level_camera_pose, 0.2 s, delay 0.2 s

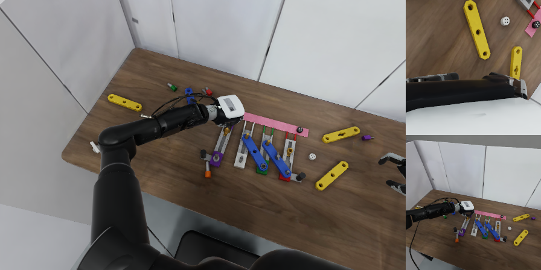R 537 671 208, -26 94 24, -26 -31 91, 46, tips -48 125 171, -44 187 168, -39 122 101, -55 121 97, -76 122 92. L 99 786 433, 0 100 0, 97 0 26, 0, tips 25 150 167, 24 163 169, 27 120 107, 46 120 106, 67 124 106. Camera 807, 0 90 44, 100 0 0
R634668302474594524474469591046t500500500i500500500m500500500r500500500l500500500 L525697358500600500597500526000t500500500i500500500m500500500r500500500l500500500

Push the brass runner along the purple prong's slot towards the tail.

R634668302474594524474469591045 L525696358501600501597499525000i500499500
